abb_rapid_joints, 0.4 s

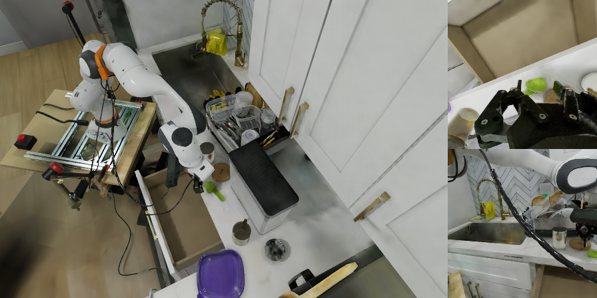R joints -7 27 -28 -94 21 122 -54, 604 -339 58, 10 2 -99, -19 98 0, 64. Camera 796 -838 1092, -10 55 -83, 98 18 -1
MoveAbsJ [-7.2,26.8,-28.1,-93.8,21.1,122.0,-53.8], vmax, fine, tool0;
g_MoveTo 63.6;

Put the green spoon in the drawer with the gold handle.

MoveAbsJ [-7.6,30.2,-26.5,-88.1,21.8,119.7,-55.3], vmax, fine, tool0;
